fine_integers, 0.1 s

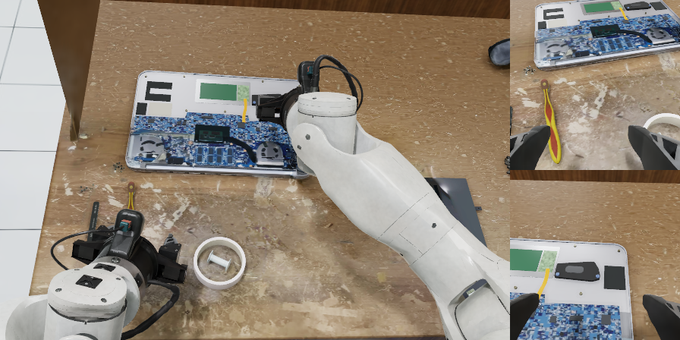R 619 -176 118, 76 0 -65, 0 -100 0, 81. L 370 63 120, 73 -21 -65, -28 -96 0, 57. Camera 5 2 850, 55 -12 -83, -7 -99 10
61864,-17581,11837,-28504,-5,-13183,8141,36986,6283,11979,27279,-3862,12579,5729

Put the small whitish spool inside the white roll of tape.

61885,-17600,11861,-28517,-27,-13191,8230,36967,6824,12272,27249,-3637,12847,5734
